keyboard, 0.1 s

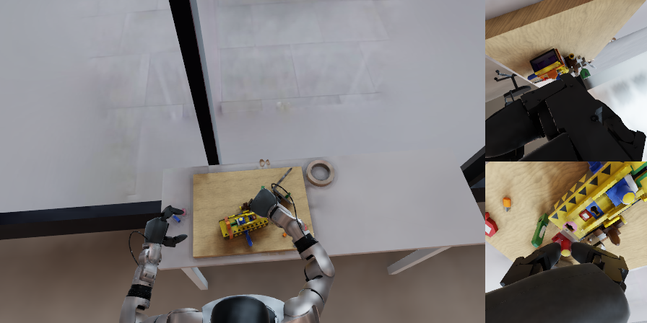R 51 1067 413, 14 96 25, -91 2 42, 11, tips -10 68 124, -10 87 122, -47 34 57. L -221 1020 344, 87 39 30, -13 -41 90, 63, tips 31 40 121, 33 113 127, 51 33 44. Camera 1173, -2 87 49, 100 2 0

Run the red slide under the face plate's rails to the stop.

R> f2 x11 L> x2
